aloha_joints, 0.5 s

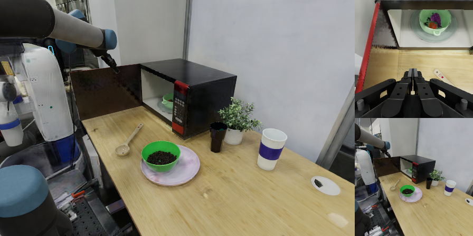R joints -139 -69 85 -130 -111 40, 510 498 301, 52 -3 -86, -7 -100 0, 1. Camera 60 -475 589, 59 65 -49, 74 -67 1
[-2.429, -1.204, 1.489, -2.261, -1.944, 0.703, 0.01]

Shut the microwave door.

[-2.287, -0.924, 0.873, -1.686, -1.784, 0.917, 0.00]
